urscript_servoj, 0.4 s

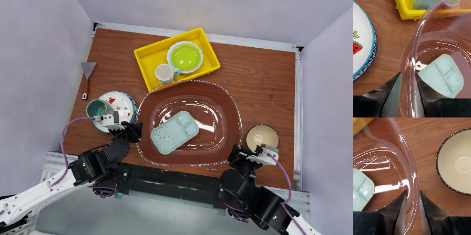R joints 61 37 37 -51 56 57, 186 -227 171, 89 -10 -45, -20 -97 -17, 17. L joints -51 42 27 -21 -40 -53, 222 170 140, 89 -8 -45, 14 -89 43, 19. Camera 134 -12 794, 20 5 -98, 15 -99 -2
servoj([1.0634, 0.6521, 0.6517, -0.8951, 0.9755, 0.9949]) # right
rq_move(207) # right
servoj([-0.8879, 0.7257, 0.4788, -0.3615, -0.6900, -0.9251]) # left
rq_move(200) # left

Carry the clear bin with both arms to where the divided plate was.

servoj([1.0749, 0.6985, 0.8574, -1.0360, 1.0114, 0.9618]) # right
rq_move(255) # right
servoj([-0.8885, 0.7325, 0.6717, -0.4449, -0.6972, -0.9463]) # left
rq_move(255) # left
